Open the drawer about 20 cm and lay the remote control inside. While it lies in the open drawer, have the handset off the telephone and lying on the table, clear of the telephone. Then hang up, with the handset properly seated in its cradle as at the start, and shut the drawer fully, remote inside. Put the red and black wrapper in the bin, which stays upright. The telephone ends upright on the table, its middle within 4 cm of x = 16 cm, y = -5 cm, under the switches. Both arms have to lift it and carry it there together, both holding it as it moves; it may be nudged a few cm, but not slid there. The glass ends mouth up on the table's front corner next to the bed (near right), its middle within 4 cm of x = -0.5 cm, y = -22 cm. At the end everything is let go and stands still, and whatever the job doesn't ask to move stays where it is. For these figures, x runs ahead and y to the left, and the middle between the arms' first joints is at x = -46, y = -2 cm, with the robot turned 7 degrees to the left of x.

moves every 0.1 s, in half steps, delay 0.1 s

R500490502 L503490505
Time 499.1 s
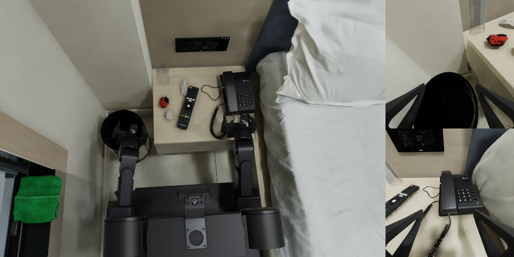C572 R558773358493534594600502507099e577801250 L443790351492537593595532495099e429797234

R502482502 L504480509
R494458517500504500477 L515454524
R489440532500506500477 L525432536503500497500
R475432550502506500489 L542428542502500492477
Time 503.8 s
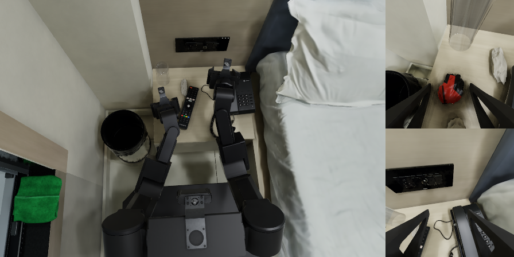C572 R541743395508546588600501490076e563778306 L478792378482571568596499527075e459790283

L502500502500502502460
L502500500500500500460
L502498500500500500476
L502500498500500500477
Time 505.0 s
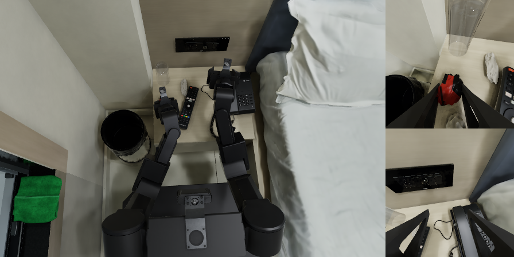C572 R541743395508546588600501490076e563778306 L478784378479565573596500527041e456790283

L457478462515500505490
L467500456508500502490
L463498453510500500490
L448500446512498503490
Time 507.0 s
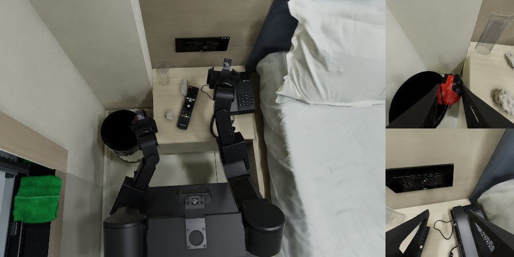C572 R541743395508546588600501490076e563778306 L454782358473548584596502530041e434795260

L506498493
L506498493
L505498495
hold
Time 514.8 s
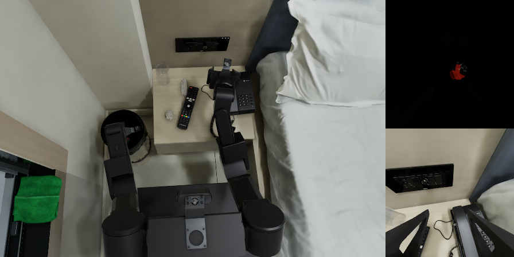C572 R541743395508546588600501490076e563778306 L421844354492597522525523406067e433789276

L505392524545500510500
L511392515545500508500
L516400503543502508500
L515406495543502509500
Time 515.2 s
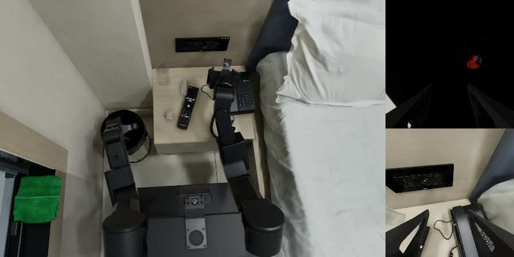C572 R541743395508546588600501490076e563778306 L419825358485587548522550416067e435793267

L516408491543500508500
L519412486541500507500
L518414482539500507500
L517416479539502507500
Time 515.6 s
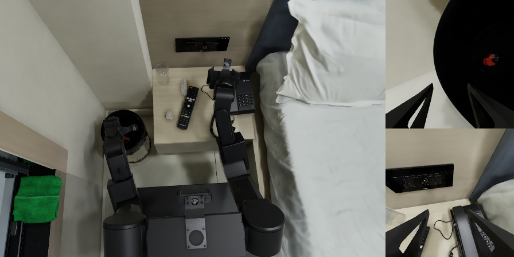C572 R541743395508546588600501490076e563778306 L419807357479568570517573434067e438797257

L525432460537502500533
L535450444532504495533
L542474429524504491520
L543486426519506488500
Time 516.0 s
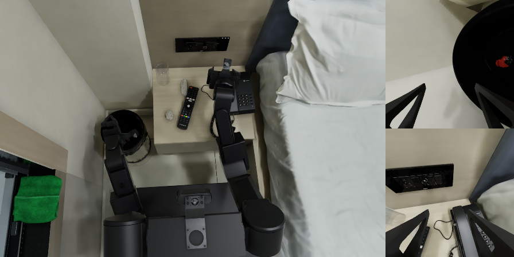C572 R541743395508546588600501490076e563778306 L423795350479549584515587453098e442800245

L541490425515506487500
L539492427513504487500
L541492427513504487500
L540494429513504487500
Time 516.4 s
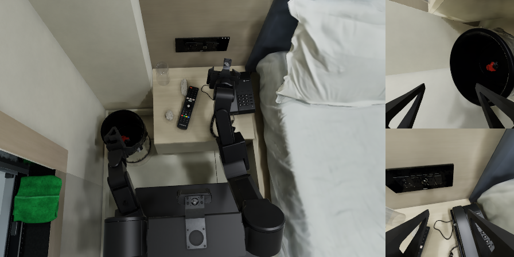C572 R541743395508546588600501490076e563778306 L430793337485542590519590461099e449801228

L528496447508502490500
L522496456508502492500e512488437
L523492460510502492500e506486438
L519500453503502495500
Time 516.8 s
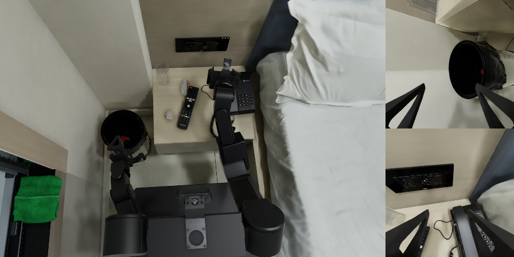C572 R541743395508546588600501490076e563778306 L435792328489536593524592468099e454800216

L518502463504504493500
L516492475507502495500
L516496475503502495500
L514500483501502494500e495490474
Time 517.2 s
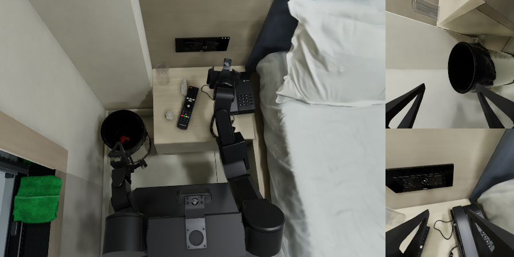C572 R541743395508546588600501490076e563778306 L437793323491534594524592469099e455797207

L511496486503500495500e491490476
L510498484
L513500478501502496500
L513494480503502495500
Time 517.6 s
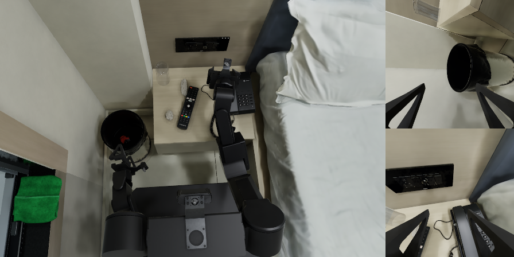C572 R541743395508546588600501490076e563778306 L438793320492533594526592470099e454796204

L512494484503502495500e491488476
L508496490e492492482
L506498491
L503496495
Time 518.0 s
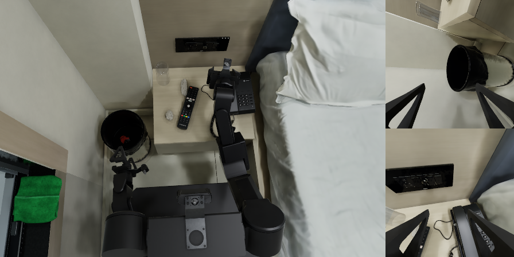C572 R541743395508546588600501490076e563778306 L439793319493532595528592471099e453795201

L503496495
L503496495
L503498495
L502498498
hold
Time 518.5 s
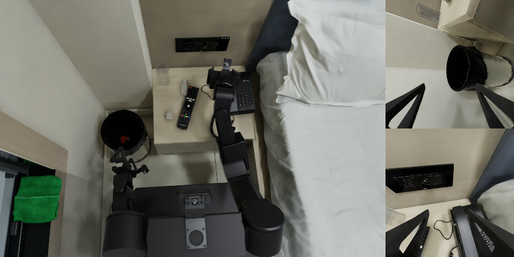C572 R541743395508546588600501490076e563778306 L439792318493532595528592471099e453794200

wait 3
L504498501502500498500e498500500
L513496507504502493500e496500501
L526498510505504487500e491500502
L535494516509504479500e489500504
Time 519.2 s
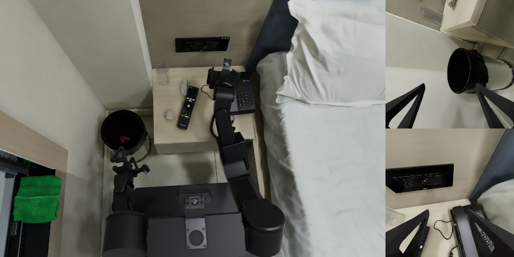C572 R541743395508546588600501490076e563778306 L441790319495529596532591474099e453794200

L545496518508504471500e487500505
L549504519507502467500e484500507
L551510519505502460500e482500508
L554518516500504455500e480500508
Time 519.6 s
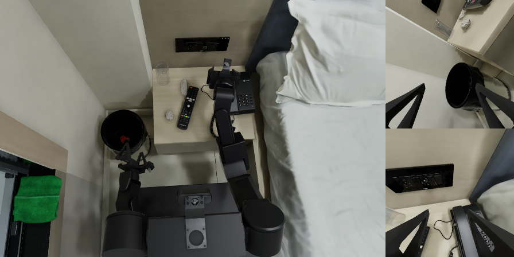C572 R541743395508546588600501490076e563778306 L451786322503519598552584482099e450795201

L550524513494500454500e479500510
L549530509488500450500e479500510
L552538505484500449500e481500510
L547546502480498453500e481500510
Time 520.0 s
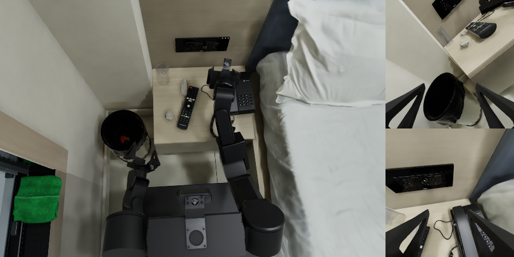C572 R541743395508546588600501490076e563778306 L461788324510520598579558481099e446795202

L550554497473500453500e481500510
L546558494471502457500e481500510
L545558491471502463500e483500511
L539556488472500469500e486500509
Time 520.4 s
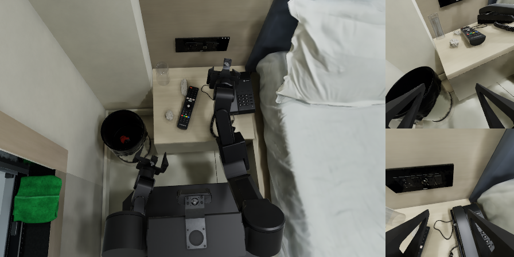C572 R541743395508546588600501490076e563778306 L471796323518531593594522474099e443795204

L536550485475502474500e490500506
L527540490480502481500e492500507
L513530495488502491500e495500505
L506518499495502497500e497500503
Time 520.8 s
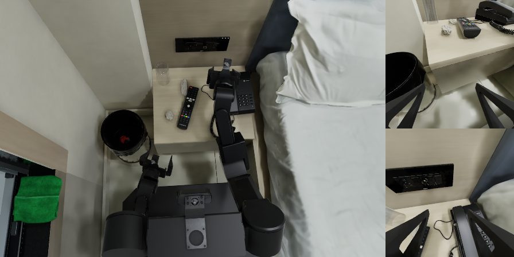C572 R541743395508546588600501490076e563778306 L477803320525541588596501472099e441794205

L502512500
L500510502
L500510502
L500510502
L500510502
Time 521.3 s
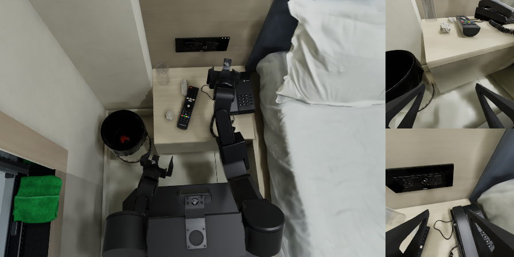C572 R541743395508546588600501490076e563778306 L477804320526542587596500472099e441794205

L500508502
L500504500
hold
hold
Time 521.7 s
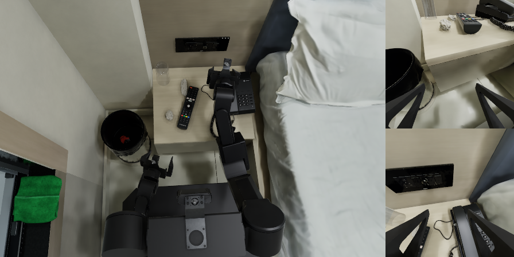C572 R541743395508546588600501490076e563777306 L477805320526543587596500472099e441794205

hold
R496498501e500498502
R485492503500496498500e502492509
R468482507502488498500e509482516
R451472510504482499500e515474526
R443466510505478497500e520466531
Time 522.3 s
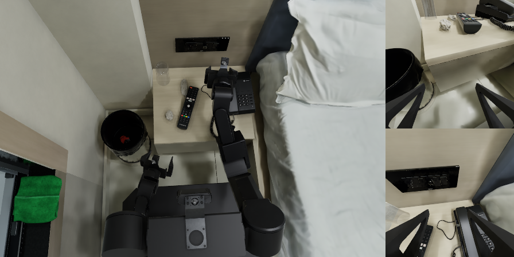C572 R537741396503546589600501495076e564775308 L477805320526543587596500472099e441794205

R428464509505474495500e523456536
R423464506503472495500e526448541
R418470502502468492500e529442543
R420476499500468490500e532434542
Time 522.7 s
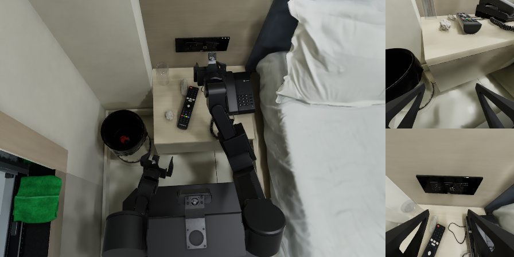C572 R521735396486544589599501516076e569767315 L477805320526543587596500472099e441794205

R425488496495468487500e534428542
R432500493493470484500e536420541
R444512492489474483500e537416537
R459526491484476480500e538412533
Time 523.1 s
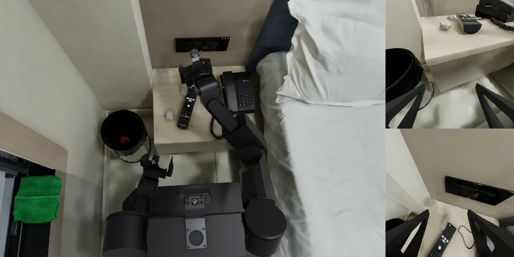C572 R505733394468550580592496539076e576752323 L477805320526542587596500472099e441794205

R479536493482480480500e537410527
R499544496478488477500e538406523
R523554499475494476500e537406516
R541556501474498478500e537408510
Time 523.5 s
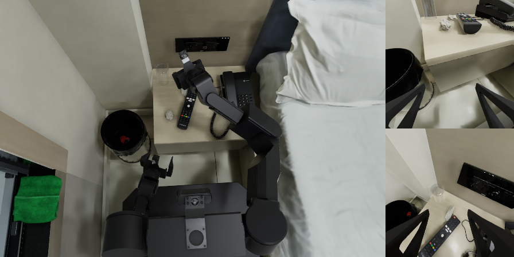C572 R500741391464566565584493553076e583734328 L477805320526542587596500472099e441794205

R561554503474506480500e538410504
R580552507472512479500e537412498
R590548508471516481500e534416495
R603542506473520484500e533420489
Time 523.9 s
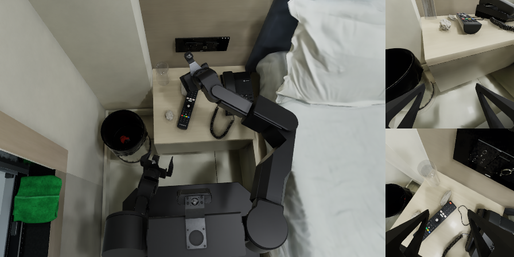C572 R511752390474583549585495553076e590716329 L477805320526542587596500472099e441794205

R610536504475524484500e532426485
R614528505476526487500e531432482
R608520501479526491500e527440481
R607516499481528492500e525446481
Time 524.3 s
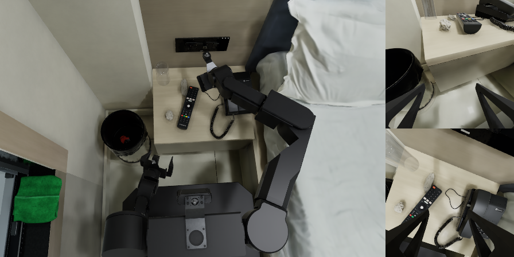C572 R531759389488593534592498539076e596702326 L477805320526542587596500472099e441794205

R599512495483528494500e523452480
R587508497487526495500e518460483
R575504496489522495500e516468485
R559502494490518498500e513474487
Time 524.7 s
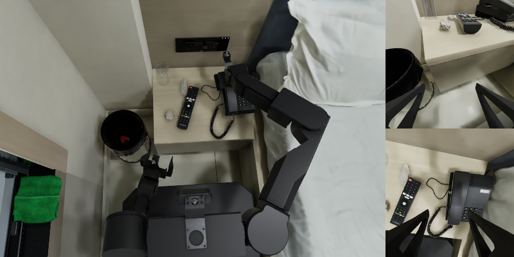C572 R549762387496597523598499522076e601693323 L477805320526542587596500472099e441794205

R544500497494514499500e510482490
R527500500498508500500e506488493
R512500501e503494497
R506500501
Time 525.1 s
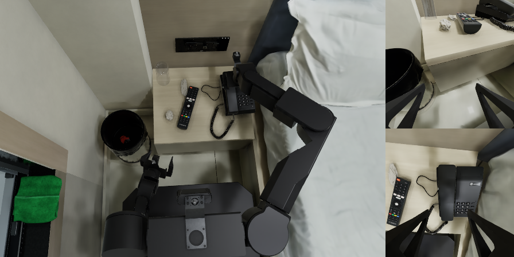C572 R556762387498598519599500514076e603690321 L477805320526542587596500472099e441794205

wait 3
L501500506
L501500515
L501498531
L503496544
